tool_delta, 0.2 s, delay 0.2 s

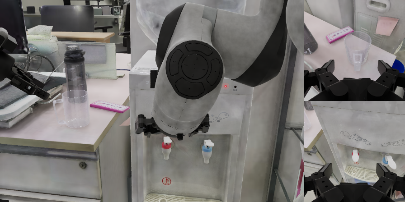R 38 303 614, -4 64 77, 100 0 5, 85. L -307 281 833, 69 64 34, 43 2 -90, 85. Camera 399, 0 35 94, 100 0 0

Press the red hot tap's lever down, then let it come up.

R500500500500500500499 L498506497498499499499
